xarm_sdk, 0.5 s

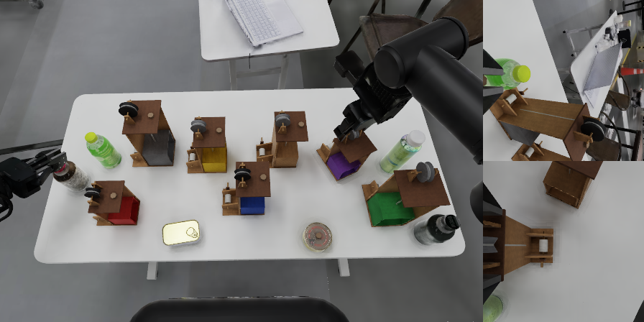R 557 -281 187, 9 2 -100, 42 -91 2, 62. L 487 454 200, 76 -45 -47, -51 -86 0, 13. Camera 147 -11 875, 43 2 -90, 0 -100 -2
right.set_servo_cartesian([557.2, -280.6, 187.5, 179.0, -5.4, 25.3])
right.set_gripper_position(493)
left.set_servo_cartesian([487.4, 454.4, 199.7, 179.7, -61.8, -30.6])
left.set_gripper_position(104)

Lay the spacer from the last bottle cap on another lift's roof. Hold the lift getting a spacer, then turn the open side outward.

right.set_servo_cartesian([491.2, -256.9, 187.9, 180.2, -5.7, 7.7])
right.set_gripper_position(171)
left.set_servo_cartesian([476.2, 378.2, 221.8, 180.0, -62.0, -32.4])
left.set_gripper_position(0)
